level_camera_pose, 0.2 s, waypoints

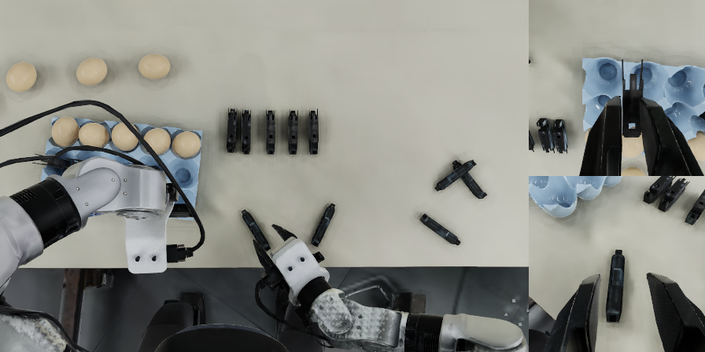R 52 821 45, -54 48 70, 79 0 61, 33. L -108 762 83, 0 100 -1, -100 0 -1, 13. Camera 864, 6 98 17, 100 -6 0
R513705261446548570579500561033 L473691271500600499400500499013

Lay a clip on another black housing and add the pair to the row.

R513706260453543577586500552033 L473691271500600499400500499000
